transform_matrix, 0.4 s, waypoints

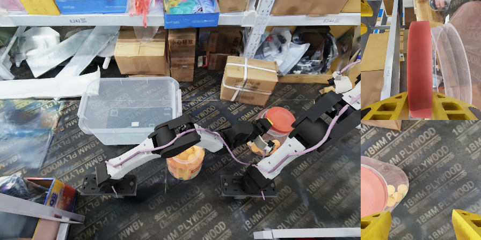R 261 -563 337, 38 0 -93, 0 -100 0, 59. L 233 -371 236, 45 -88 -11, -4 10 -99, 20. Camera -197 -12 1011, 50 1 -86, 1 -100 0
right matrix: 0.926 0.002 0.378 0.261 0.003 -1.000 -0.003 -0.563 0.378 0.004 -0.926 0.337; gripper: 0.059
left matrix: -0.890 -0.042 0.454 0.233 -0.456 0.103 -0.884 -0.371 -0.010 -0.994 -0.111 0.236; gripper: 0.020

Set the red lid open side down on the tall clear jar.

right matrix: 0.926 0.002 0.378 0.261 0.003 -1.000 -0.002 -0.563 0.378 0.003 -0.926 0.337; gripper: 0.060
left matrix: -0.894 -0.023 0.448 0.238 -0.448 0.086 -0.890 -0.372 -0.018 -0.996 -0.087 0.232; gripper: 0.014
